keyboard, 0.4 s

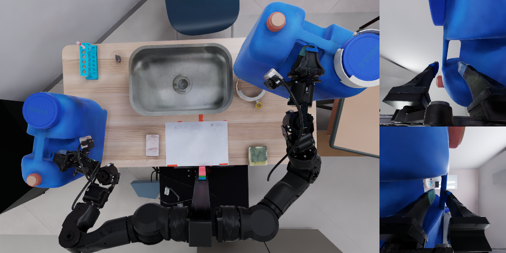R 274 667 188, 15 1 99, 1 -100 1, 16. L -500 848 -115, -94 4 35, 4 100 -1, 42. Camera 1214, -4 100 -3, 100 4 0

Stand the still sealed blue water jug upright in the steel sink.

R> a53 r8 w13 q6 x16
